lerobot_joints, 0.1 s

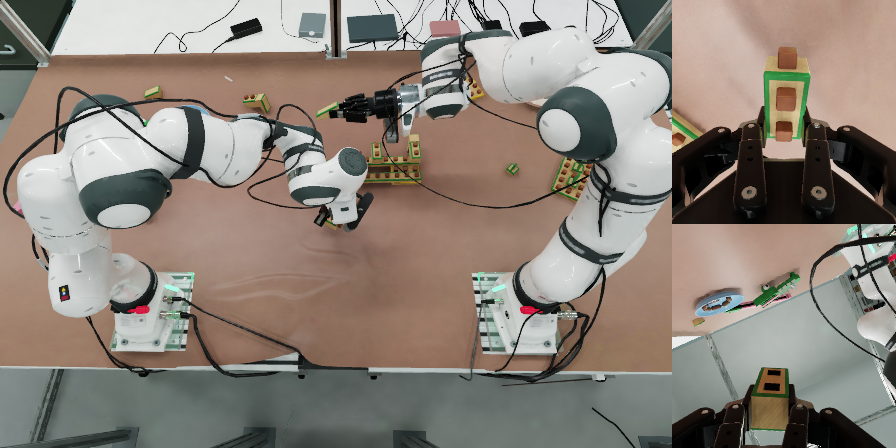R joints 32 17 -1 -123 110 113 60, 445 -1 282, -5 99 -12, -91 1 41, 32. L joints -73 24 5 -118 11 131 43, 232 31 65, 9 22 -97, -87 49 3, 32. Camera -268 -27 1087, 42 2 -91, 0 -100 -2
{"right_j1.pos": 32.4, "right_j2.pos": 17.2, "right_j3.pos": -1.0, "right_j4.pos": -123.5, "right_j5.pos": 110.2, "right_j6.pos": 112.8, "right_j7.pos": 60.0, "right_grip.pos": 36, "left_j1.pos": -72.8, "left_j2.pos": 24.2, "left_j3.pos": 5.3, "left_j4.pos": -117.5, "left_j5.pos": 11.1, "left_j6.pos": 131.3, "left_j7.pos": 42.6, "left_grip.pos": 36}

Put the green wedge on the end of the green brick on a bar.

{"right_j1.pos": 32.4, "right_j2.pos": 17.2, "right_j3.pos": -1.0, "right_j4.pos": -123.5, "right_j5.pos": 110.2, "right_j6.pos": 112.8, "right_j7.pos": 60.0, "right_grip.pos": 0, "left_j1.pos": -73.4, "left_j2.pos": 24.5, "left_j3.pos": 6.2, "left_j4.pos": -117.5, "left_j5.pos": 12.9, "left_j6.pos": 131.8, "left_j7.pos": 41.3, "left_grip.pos": 0}
